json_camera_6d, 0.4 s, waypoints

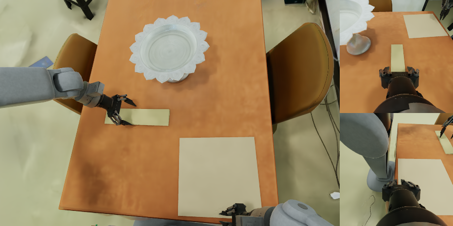R 166 341 724, -33 34 88, 4 -93 37, 19. L -151 9 930, 64 35 69, -12 93 -36, 84. Camera 849, -18 -37 -91
{"right": {"position": [0.166, 0.341, 0.724], "rotation": [-0.943, -0.156, -0.293, 0.039, -0.929, 0.369], "gripper": 0.019}, "left": {"position": [-0.151, 0.009, 0.930], "rotation": [0.762, -0.148, -0.631, -0.118, 0.926, -0.359], "gripper": 0.084}}

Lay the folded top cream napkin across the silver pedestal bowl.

{"right": {"position": [0.166, 0.341, 0.724], "rotation": [-0.944, -0.155, -0.293, 0.038, -0.929, 0.368], "gripper": 0.020}, "left": {"position": [-0.150, 0.011, 0.936], "rotation": [0.763, -0.154, -0.628, -0.110, 0.926, -0.360], "gripper": 0.085}}
